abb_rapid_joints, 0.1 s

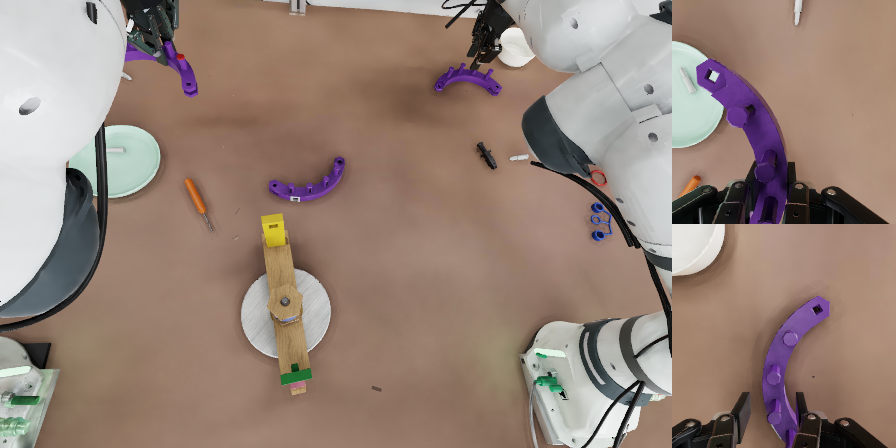R joints 42 70 -62 -71 61 107 71, 743 -456 66, -1 0 -100, -100 0 1, 43. L joints 93 -63 -96 -101 -63 101 -55, 576 264 179, 1 1 -100, 91 -42 0, 25. Camera -3 7 706, 38 -11 -92, -4 -99 10
T_ROB_R: MoveAbsJ [41.7,69.7,-62.2,-70.9,61.1,106.9,70.7], vmax, fine, tool0;
T_ROB_R: g_MoveTo 42.8;
T_ROB_L: MoveAbsJ [92.6,-62.9,-95.9,-100.9,-63.0,100.7,-55.1], vmax, fine, tool0;
T_ROB_L: g_MoveTo 25.1;

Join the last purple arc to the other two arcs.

T_ROB_R: g_MoveTo 42.3;
T_ROB_L: MoveAbsJ [90.3,-58.8,-95.8,-103.0,-59.5,101.7,-32.2], vmax, fine, tool0;
T_ROB_L: g_MoveTo 0.0;
